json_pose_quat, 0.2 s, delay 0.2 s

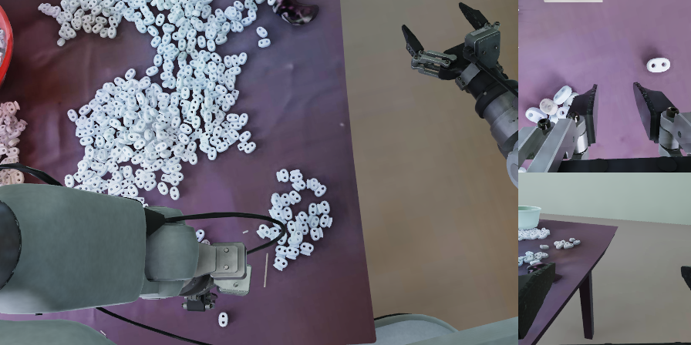R 546 -190 156, 95 18 -24, 19 -98 1, 100. L 219 239 46, -7 -10 -99, -97 26 4, 29. Camera 135 184 965, 26 -6 -96, -22 -97 0
{"right": {"position": [0.546, -0.190, 0.156], "rotation": [0.054, -0.784, -0.076, -0.613], "gripper": 0.100}, "left": {"position": [0.219, 0.239, 0.046], "rotation": [0.057, 0.610, -0.790, 0.017], "gripper": 0.029}}

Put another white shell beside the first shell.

{"left": {"position": [0.292, 0.249, 0.047], "rotation": [0.073, 0.330, -0.941, 0.016]}}
